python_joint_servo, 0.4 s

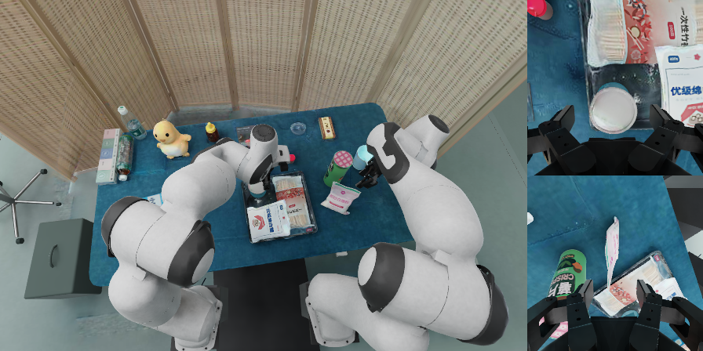R joints -13 -12 -12 -139 15 115 40, 393 -372 241, -7 34 -94, -87 44 22, 50. L joints -21 10 -10 -130 3 141 7, 460 -23 145, 1 0 -100, -100 -9 -1, 85. Camera 12 -8 1170, 40 -1 -91, -4 -100 -1
right.servo_j([-0.229, -0.201, -0.206, -2.429, 0.270, 2.011, 0.706])
right.gripper.move(0.050)
left.servo_j([-0.360, 0.182, -0.172, -2.274, 0.052, 2.459, 0.118])
left.gripper.move(0.085)

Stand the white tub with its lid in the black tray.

left.servo_j([-0.357, 0.182, -0.177, -2.268, 0.046, 2.447, 0.122])
